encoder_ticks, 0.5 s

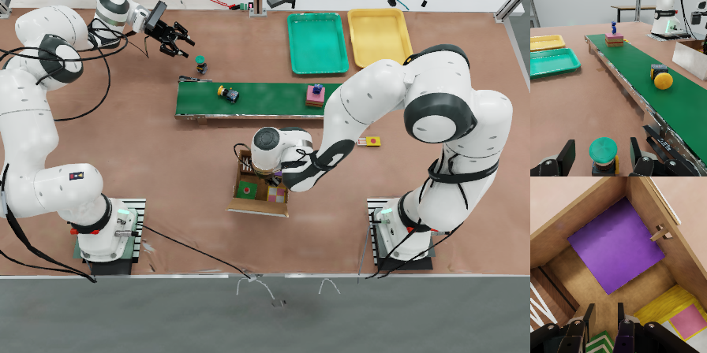R joints 46 26 25 -132 -28 154 137, 141 -28 34, 1 0 -100, -68 -73 -1, 27. L joints 15 64 -27 -65 -36 100 122, 665 271 121, -32 -84 -44, -94 35 0, 61. Camera -224 -12 1124, 33 -2 -95, -1 -100 1
2567,2340,2336,542,1735,3798,3602,27,2214,2781,1736,1308,1641,3191,3441,61

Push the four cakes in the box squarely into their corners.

2503,2354,2401,553,1706,3772,3340,12,2214,2781,1736,1308,1641,3191,3441,61
